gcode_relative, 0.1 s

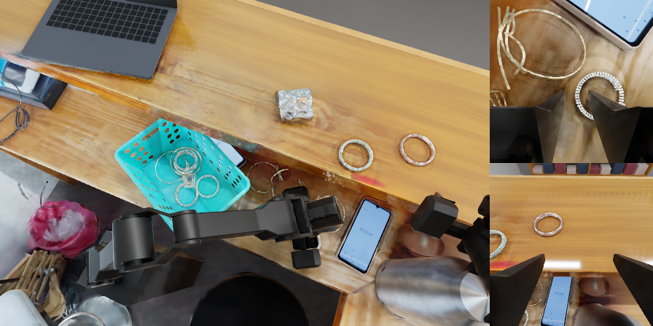R 351 -307 285, 77 1 -64, 2 -100 0, 86. L 268 -107 19, 19 -36 -92, -88 -47 0, 29. Camera 115 3 779, 32 13 -94, 38 -93 0

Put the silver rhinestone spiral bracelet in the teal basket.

T2 G91 G1 X-0.1 Y0.3 Z-1.5 A0.0 B0.0 C0.0 S30.8
